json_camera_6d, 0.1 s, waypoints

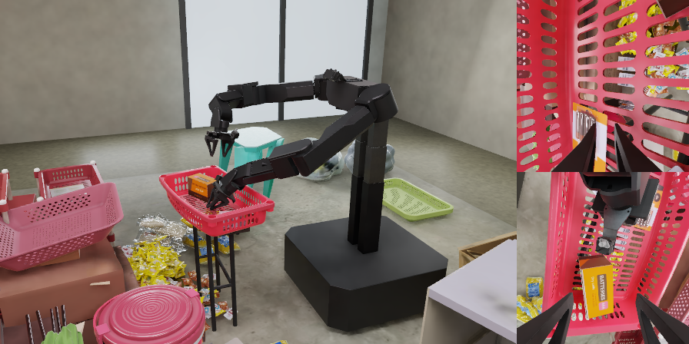R -168 -76 1939, -12 99 9, -71 -2 -71, 64. L -194 140 1876, -68 70 20, 65 47 60, 18. Camera 797, 0 -94 -34
{"right": {"position": [-0.168, -0.076, 1.939], "rotation": [0.697, 0.148, -0.701, -0.707, -0.019, -0.707], "gripper": 0.064}, "left": {"position": [-0.194, 0.140, 1.876], "rotation": [-0.324, -0.541, 0.776, 0.653, 0.466, 0.597], "gripper": 0.018}}

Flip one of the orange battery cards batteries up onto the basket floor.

{"right": {"position": [-0.164, -0.074, 1.937], "rotation": [0.709, 0.133, -0.693, -0.698, -0.011, -0.716], "gripper": 0.065}, "left": {"position": [-0.174, 0.129, 1.850], "rotation": [-0.466, -0.554, 0.690, 0.659, 0.303, 0.689], "gripper": 0.019}}
